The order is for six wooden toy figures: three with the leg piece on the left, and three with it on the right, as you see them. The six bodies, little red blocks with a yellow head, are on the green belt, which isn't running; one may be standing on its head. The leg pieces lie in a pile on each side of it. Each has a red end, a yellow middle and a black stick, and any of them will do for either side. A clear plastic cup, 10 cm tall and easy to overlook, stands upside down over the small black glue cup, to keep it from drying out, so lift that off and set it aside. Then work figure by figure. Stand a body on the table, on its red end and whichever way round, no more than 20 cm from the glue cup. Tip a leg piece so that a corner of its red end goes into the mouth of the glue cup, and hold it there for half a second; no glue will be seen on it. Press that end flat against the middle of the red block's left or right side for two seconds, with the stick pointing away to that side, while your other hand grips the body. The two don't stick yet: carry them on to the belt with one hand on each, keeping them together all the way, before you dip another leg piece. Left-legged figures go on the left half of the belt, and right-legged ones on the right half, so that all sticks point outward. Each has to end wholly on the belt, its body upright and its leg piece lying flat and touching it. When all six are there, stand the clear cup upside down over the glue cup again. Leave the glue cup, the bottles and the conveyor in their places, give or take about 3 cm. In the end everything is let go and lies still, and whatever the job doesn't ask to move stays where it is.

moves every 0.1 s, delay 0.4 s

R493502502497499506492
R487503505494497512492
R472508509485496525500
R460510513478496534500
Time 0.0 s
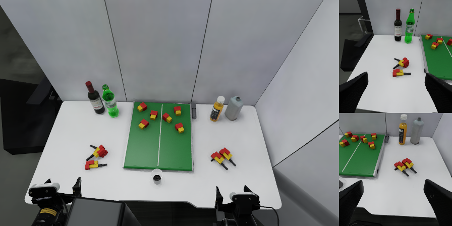C555 R562699302494550587600501506100 L411691307492547588600502508100

R452510516470499539500
R449509517465502540500
R448510518461508537500
R447511518459511534500
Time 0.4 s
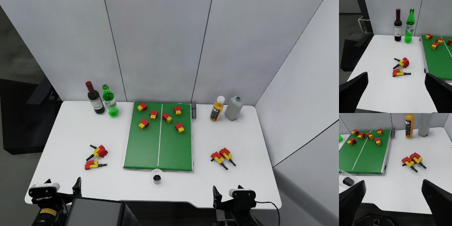C555 R557701304482557580598518509093 L411691307492547588600502508100

R447513520456517530500
R447514521455520526500
R445516521455524522500
R443518521455527519500
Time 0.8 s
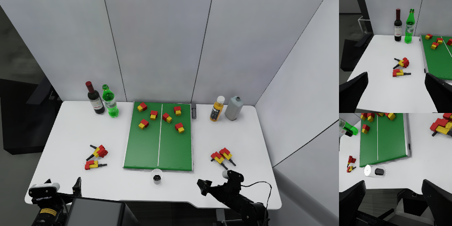C555 R541706309455572553581558489093 L411691307492547588600502508100

R442521521455530516500
R441523522456533514500
R442524522458534511500
R443525522459535509500
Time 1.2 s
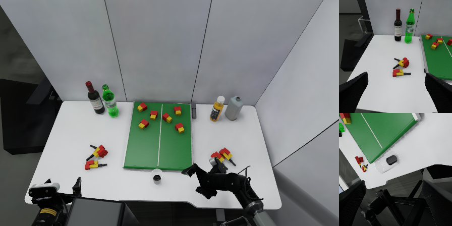C555 R525712315442577525555560442093 L411691307492547588600502508100

R455520518468528506500
R466516514476522504500
R481508508488512502500
R490503505494506501500
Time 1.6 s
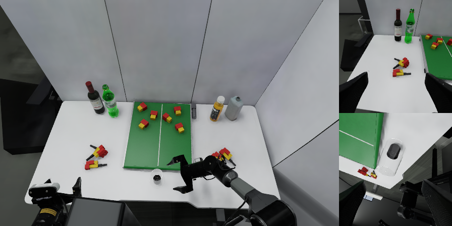C555 R507722322436576507520526405093 L411691307492547588600502508100

R496500503498503501500
R497500503
R498500502
R498500502
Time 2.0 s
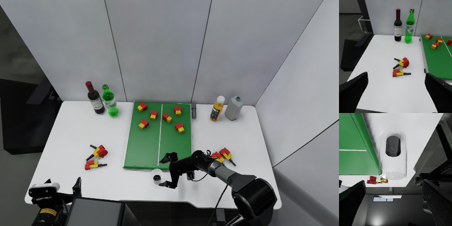C555 R498727327434575503497502400093 L411691307492547588600502508100

hold
hold
hold
hold
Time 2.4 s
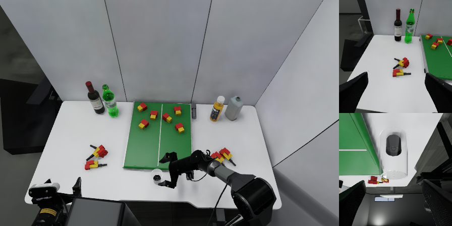C555 R497727327434575504496501400093 L411691307492547588600502508100

hold
R498503500
R495507500
R491514500
R487520500
R486525500
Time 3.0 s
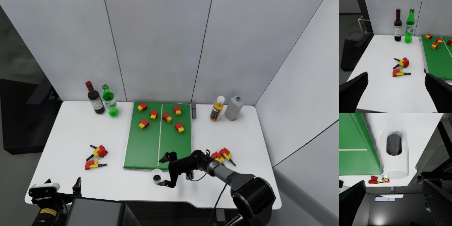C555 R497727327433575504495501400093 L411691307492547588600502508100

R487527500
R490522500
R494517499
R498509498
